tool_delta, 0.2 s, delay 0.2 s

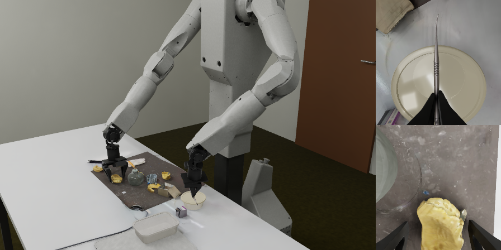R -339 884 1691, 9 98 -15, -87 0 -50, 65. L 22 846 1469, -5 99 16, 97 1 23, 4. Base. Head 0 57. Camera 901, 0 34 94, 100 0 0

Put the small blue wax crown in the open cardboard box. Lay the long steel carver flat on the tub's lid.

R493501500500499501501 L500500500500500500496 B500500500 E500501
